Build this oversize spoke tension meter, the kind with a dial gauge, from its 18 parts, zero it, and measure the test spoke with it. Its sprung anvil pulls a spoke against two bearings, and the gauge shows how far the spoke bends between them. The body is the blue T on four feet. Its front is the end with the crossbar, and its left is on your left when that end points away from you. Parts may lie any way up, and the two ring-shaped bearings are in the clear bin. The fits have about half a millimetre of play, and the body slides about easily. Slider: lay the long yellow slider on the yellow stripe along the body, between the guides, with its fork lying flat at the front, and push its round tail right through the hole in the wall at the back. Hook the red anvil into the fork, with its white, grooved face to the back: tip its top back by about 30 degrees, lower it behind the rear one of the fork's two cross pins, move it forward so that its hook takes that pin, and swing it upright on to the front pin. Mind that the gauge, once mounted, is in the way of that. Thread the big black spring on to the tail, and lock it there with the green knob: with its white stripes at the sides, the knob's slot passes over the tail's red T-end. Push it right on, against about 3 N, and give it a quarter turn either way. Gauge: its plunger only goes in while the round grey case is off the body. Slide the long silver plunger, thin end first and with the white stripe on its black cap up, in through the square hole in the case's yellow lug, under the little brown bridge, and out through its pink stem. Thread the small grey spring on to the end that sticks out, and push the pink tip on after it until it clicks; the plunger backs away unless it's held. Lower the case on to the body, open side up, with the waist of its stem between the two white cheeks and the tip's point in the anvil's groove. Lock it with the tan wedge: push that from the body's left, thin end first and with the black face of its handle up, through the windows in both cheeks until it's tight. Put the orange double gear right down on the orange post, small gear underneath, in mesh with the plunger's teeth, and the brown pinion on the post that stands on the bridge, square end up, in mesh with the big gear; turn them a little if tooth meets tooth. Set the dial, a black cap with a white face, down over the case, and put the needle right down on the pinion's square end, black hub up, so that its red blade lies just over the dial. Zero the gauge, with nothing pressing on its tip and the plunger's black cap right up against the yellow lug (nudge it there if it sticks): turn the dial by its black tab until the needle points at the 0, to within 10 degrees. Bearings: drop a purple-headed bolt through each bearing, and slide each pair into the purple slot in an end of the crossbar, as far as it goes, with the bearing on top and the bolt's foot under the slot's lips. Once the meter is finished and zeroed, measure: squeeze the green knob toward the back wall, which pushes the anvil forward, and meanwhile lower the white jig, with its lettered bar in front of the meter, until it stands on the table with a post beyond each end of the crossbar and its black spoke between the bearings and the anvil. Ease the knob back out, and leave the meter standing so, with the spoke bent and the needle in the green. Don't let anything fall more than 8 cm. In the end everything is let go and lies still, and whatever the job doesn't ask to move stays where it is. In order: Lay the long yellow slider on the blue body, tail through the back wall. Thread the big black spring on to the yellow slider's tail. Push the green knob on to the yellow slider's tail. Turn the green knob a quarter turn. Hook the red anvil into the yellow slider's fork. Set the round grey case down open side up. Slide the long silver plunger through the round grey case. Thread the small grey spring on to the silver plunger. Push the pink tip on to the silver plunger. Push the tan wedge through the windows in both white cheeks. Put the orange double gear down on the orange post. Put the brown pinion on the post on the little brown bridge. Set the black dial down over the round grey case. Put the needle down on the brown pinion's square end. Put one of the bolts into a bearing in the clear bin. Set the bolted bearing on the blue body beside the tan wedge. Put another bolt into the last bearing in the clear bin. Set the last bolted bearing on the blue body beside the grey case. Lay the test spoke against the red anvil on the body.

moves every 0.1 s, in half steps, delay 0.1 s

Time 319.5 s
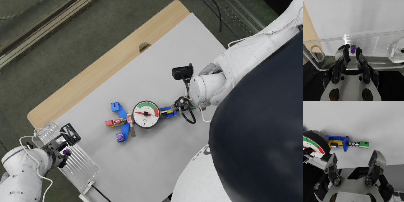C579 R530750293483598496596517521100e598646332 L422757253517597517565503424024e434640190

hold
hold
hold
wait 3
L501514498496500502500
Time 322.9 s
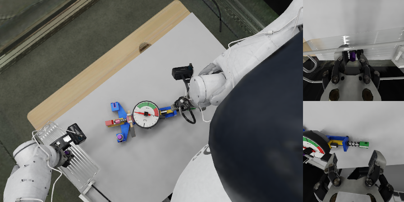C579 R530750293483598496596517521100e598646332 L422766252512599509563500423024e436644198

L498498503
L498498503
L498498503
L498498503
L498498503
L498498503
L498498503
L498498503
L498498503
L498498503
hold
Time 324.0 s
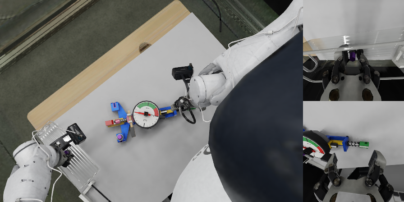C579 R530750293483598496596517521100e598646332 L422766252511599509563500423024e436643197

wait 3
L500470500
L500440500
L501422506
L505422506
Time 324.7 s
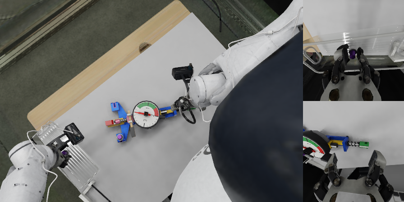C579 R530750293483598496596517521100e598646332 L421756251511599509564500423024e433638193

L515412517
L521402526
L535414547
L543434556502500501490
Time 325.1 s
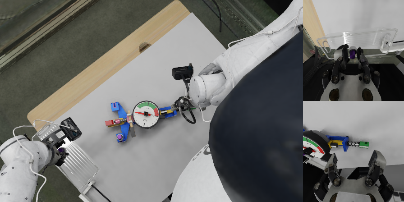C579 R530750293483598496596517521100e598646332 L424741255511599509564500423024e430631188

L552462560
L551482562
L550492556e502500547
L547494557501500498490e505502549
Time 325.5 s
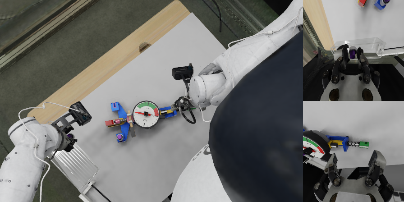C579 R530750293483598496596517521100e598646332 L434734266511599509564500424024e430630194

L546498555
L547502554
L546504555
L546506555500498500490
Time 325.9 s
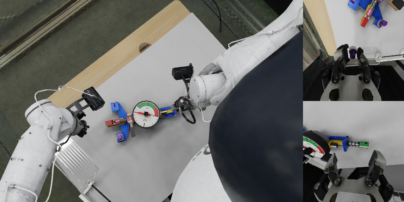C579 R530750293483598496596517521100e598646332 L444734279511599510564500423024e433632205

L547510554
L549514551
L548518549
L547518551
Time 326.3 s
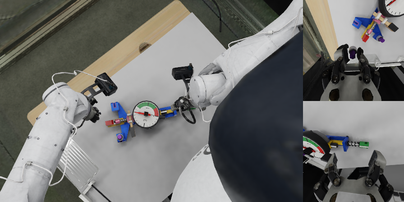C579 R530750293483598496596517521100e598646332 L453736291510599510565501424024e437636216

L543532546
L536544538
L532546527498498499490
L521544516e534534521
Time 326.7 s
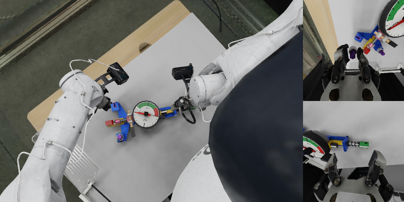C579 R530750293483598496596517521100e598646332 L461743299511599510565501424024e444641225

L512542507e529532512
L512536501
L510528503
L509524502
